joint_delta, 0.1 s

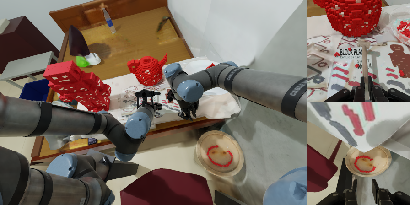R joints 125 -54 91 -99 -101 -21, 386 -27 0, -25 -42 -87, 86 -52 0, 29. L joints -113 -103 -149 16 113 -30, 394 205 57, 63 16 -76, 25 -97 1, 10. Camera 121 27 654, 42 25 -88, 27 -95 -14

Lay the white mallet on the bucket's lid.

R486514446556547588501 L513496486541458564490
